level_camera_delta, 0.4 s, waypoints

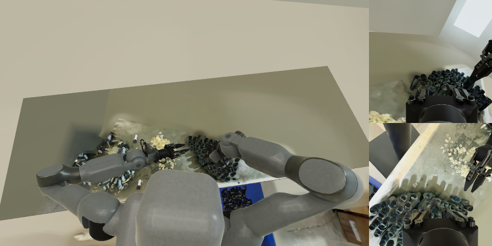R 141 1054 291, -19 97 11, -69 -22 69, 21. L 24 1091 349, 86 35 36, 50 -45 -74, 45. Camera 1190, 2 91 42, 100 -2 0

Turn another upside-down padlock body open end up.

R470474528526500548479 L489467507467489464501
